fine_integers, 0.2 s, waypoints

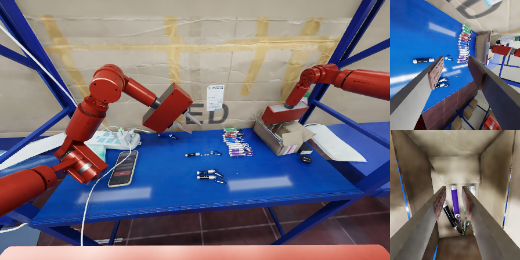R 635 -392 38, 22 -2 -97, 17 -98 6, 27. L 523 4 153, 25 -66 -71, 11 -71 70, 42. Base. Head 0 38. Camera 107 2 462, 79 -1 -62, 0 -100 0
63472,-39179,3787,30693,2730,3432,2661,52309,444,15269,23560,2564,2499,4173,0,0,0,-1,6631

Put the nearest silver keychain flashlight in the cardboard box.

63473,-39151,4270,30668,2763,3501,2581,52288,422,15274,23553,2560,2512,4174,0,0,-1,0,6624
